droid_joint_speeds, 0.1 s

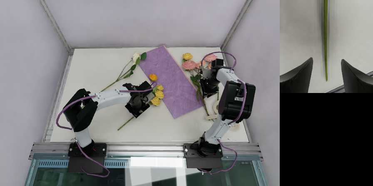R joints -11 104 69 -47 -4 -21, 317 -371 43, 16 4 -99, -18 98 1, 21. L joints -51 102 68 -47 -1 -4, 197 61 53, 11 -11 -99, -74 -67 -1, 48. Camera -172 7 950, 49 2 -87, 1 -100 -2

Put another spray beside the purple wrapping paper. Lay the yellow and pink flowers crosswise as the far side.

[0.01, 0.06, -0.12, 0.20, 0.00, 0.01, 0.75, 0.05, -0.01, -0.32, 0.35, 0.03, 0.11, 0.69]
